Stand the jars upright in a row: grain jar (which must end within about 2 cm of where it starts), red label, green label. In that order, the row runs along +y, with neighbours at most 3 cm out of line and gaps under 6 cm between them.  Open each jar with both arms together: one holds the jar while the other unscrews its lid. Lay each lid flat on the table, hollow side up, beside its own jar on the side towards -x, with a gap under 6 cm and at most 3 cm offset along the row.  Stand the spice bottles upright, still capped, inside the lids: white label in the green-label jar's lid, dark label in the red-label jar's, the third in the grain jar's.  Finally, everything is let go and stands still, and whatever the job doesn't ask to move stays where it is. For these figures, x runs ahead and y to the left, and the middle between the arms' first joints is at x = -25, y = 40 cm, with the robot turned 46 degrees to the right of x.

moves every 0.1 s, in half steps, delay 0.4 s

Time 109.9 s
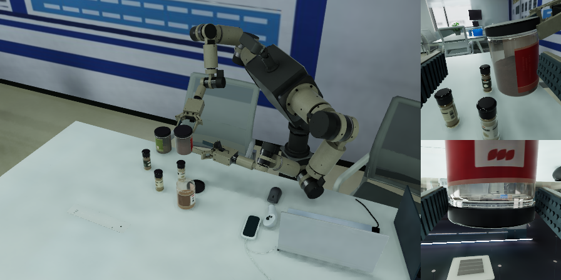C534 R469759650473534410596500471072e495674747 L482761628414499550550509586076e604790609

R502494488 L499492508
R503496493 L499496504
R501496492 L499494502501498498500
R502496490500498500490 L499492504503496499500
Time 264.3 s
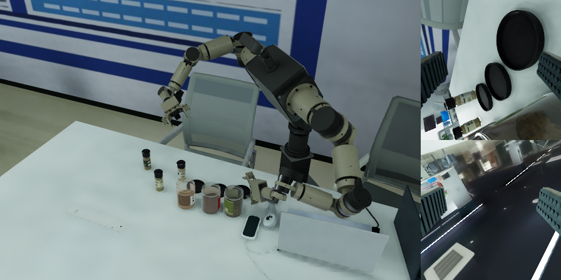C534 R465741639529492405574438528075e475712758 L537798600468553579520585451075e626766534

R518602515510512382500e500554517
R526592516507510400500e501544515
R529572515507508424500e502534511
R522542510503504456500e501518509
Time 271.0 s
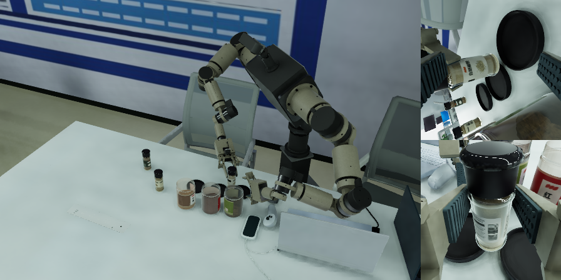C534 R528792609523535409403500475037e494727732 L537798600468553579520585451075e626766534

hold
R502512501
R501522503
R501526503
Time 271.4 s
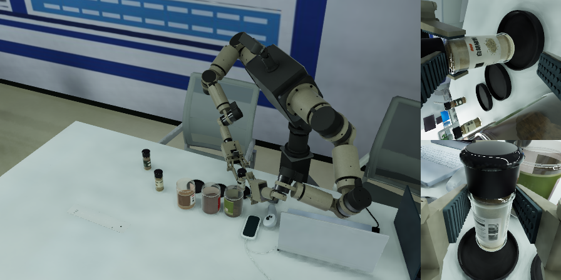C534 R535792607527534410404500471037e498730729 L537798600468553579520585451075e626766534

R502522501
R502514501
R500510500
R500508500
R499508502
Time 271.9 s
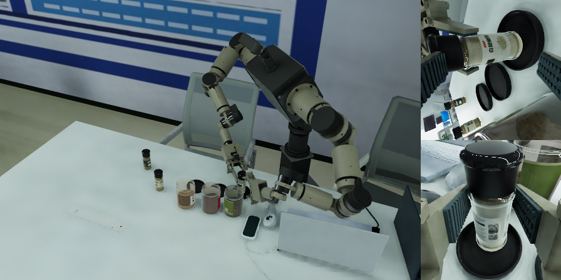C534 R535796607527534410404500471037e498734730 L537798600468553579520585451075e626766534

R499504502
hold
R500502500500500500526
R500502500500500500526
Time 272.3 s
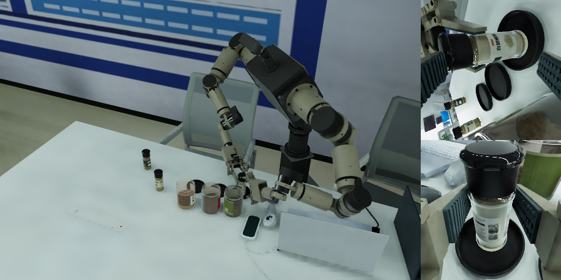C534 R535799607527534410404500471037e499736730 L537798600468553579520585451075e626766534

R500500500500500500523
R500500500500500500507
hold
hold
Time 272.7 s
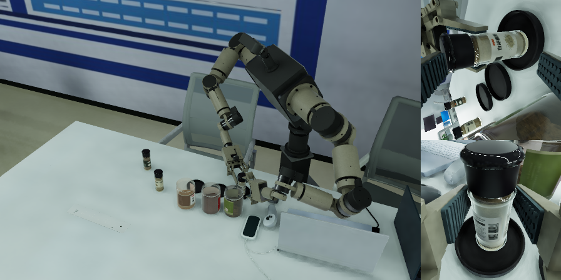C534 R535799607527534410404500471047e499737730 L537798600468553579520585451075e626766534

hold
R498490506
R495480513
R494478517
R494480515
R496484511
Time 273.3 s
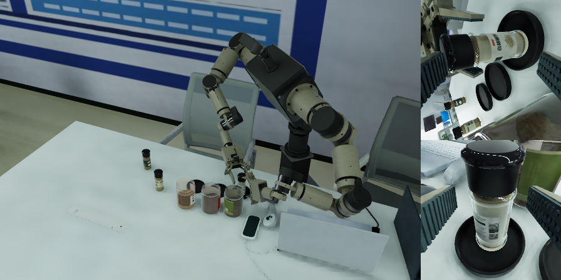C534 R535798608527534410404500471061e498735731 L537798600468553579520585451075e626766534

R496484511
R494480515
R494478517
R494478515
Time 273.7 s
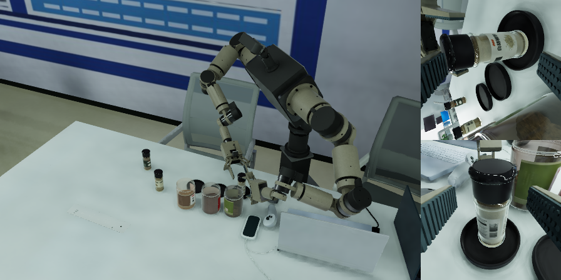C534 R534794610527534410404500471061e495730731 L537798600468553579520585451075e626766534

R496484511
R498494506
Re496506505
hold
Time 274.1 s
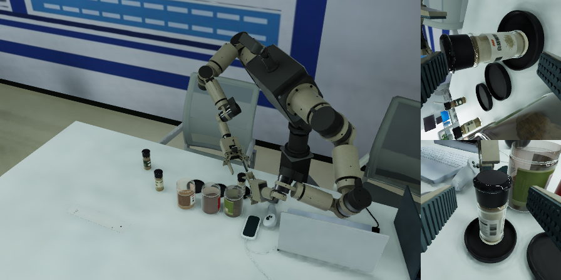C534 R533790614527534410404500471061e493725733 L537798600468553579520585451075e626766534

hold
hold
hold
hold
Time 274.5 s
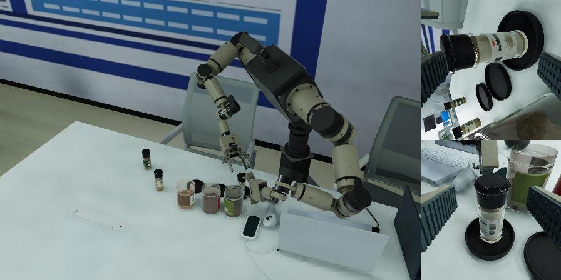C534 R533789615527534410404500471061e491723734 L537798600468553579520585451075e626766534

hold
R472500500501508498500e494500504
R394504503498528495500e479502522
R302510522496554494500e463504542
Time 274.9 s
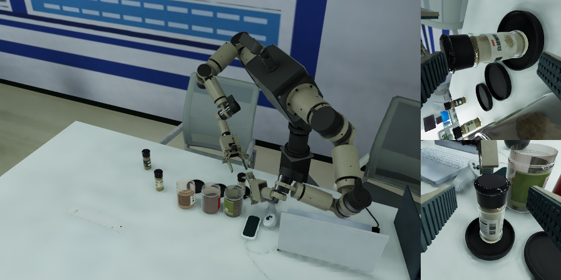C534 R533789615527534410404500471061e491723734 L537798600468553579520585451075e626766534

R228518559498572495500e450504560
R190524604499582497500e447502572
R185528652502588501500e450500577
R224526679507582503500e458498574
R298520664507564503500e469496561
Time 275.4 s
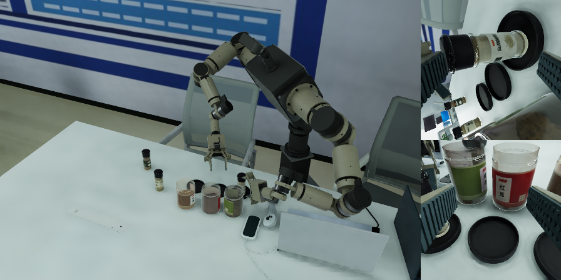C534 R501790619499532405400503502061e485724741 L537798600468553579520585451075e626766534

R386512607506538502500e482498536
R462504539504512501500e493498514
R493500506
hold
